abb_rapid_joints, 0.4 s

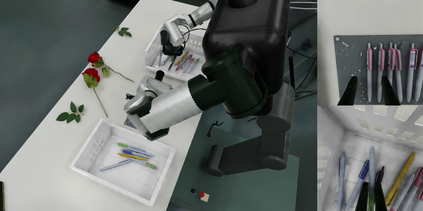R joints -36 -50 46 -84 -29 73 31, 308 -355 43, 8 -33 -94, -97 -24 1, 10. L joints -65 33 -86 -87 36 62 4, 296 78 40, 20 0 -98, -3 -100 0, 44. Camera 38 609 1007, 19 -52 -84, -94 -35 0
T_ROB_R: MoveAbsJ [-35.8,-50.3,46.4,-84.3,-29.4,73.5,31.3], vmax, fine, tool0;
T_ROB_R: g_MoveTo 9.5;
T_ROB_L: MoveAbsJ [-64.6,33.5,-86.0,-87.5,35.6,61.6,3.7], vmax, fine, tool0;
T_ROB_L: g_MoveTo 44.4;

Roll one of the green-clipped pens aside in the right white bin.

T_ROB_R: MoveAbsJ [-36.6,-49.9,47.0,-83.1,-29.6,72.8,31.2], vmax, fine, tool0;
T_ROB_R: g_MoveTo 0.0;
T_ROB_L: g_MoveTo 45.9;
